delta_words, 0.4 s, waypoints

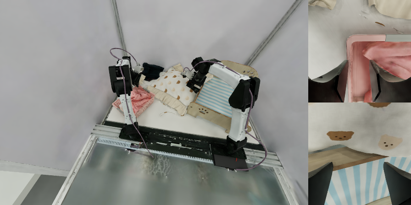R 345 576 604, 4 94 34, 52 -31 79, 84. L -157 620 682, 35 88 33, 79 -8 -61, 34. Camera 734, 0 79 62, 100 0 0

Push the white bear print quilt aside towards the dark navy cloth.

R left 6 up 6 away 4 tipaway 2 ccw 1 tipright 1 L left 6 up 4 away 4 tipaway 1 tipleft 1 close 1
